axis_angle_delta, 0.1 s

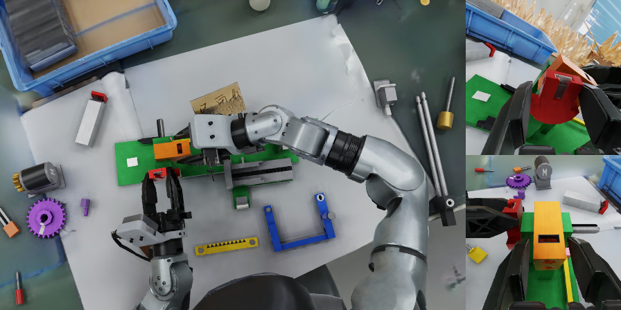R 312 46 114, 14 88 -45, 99 -16 -1, 35. L 279 94 110, 99 -16 0, -14 -85 51, 42. Camera 155 4 824, 17 -5 -98, -30 -95 0

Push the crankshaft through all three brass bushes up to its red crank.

right position: -0.1 -0.1 -0.2; rotation: -0.58 0.76 0.29 0.5; gripper: 3.6
left gripper: 4.2
